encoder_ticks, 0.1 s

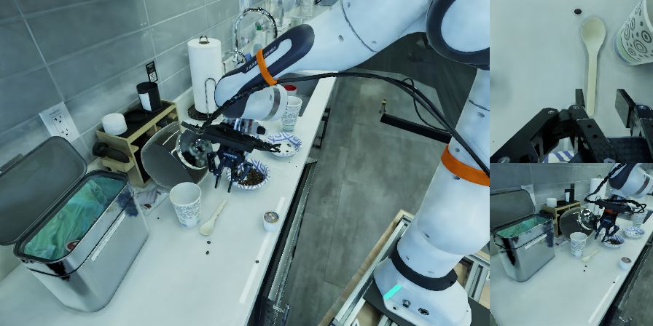R joints -1 7 13 -130 33 131 51, 492 186 89, -11 43 -90, 90 42 9, 37. Camera 52 538 650, 54 -54 -64, -71 -71 0
2036,2129,2190,573,2421,3533,2630,37

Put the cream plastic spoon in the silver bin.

2042,2176,2210,556,2473,3609,2606,30
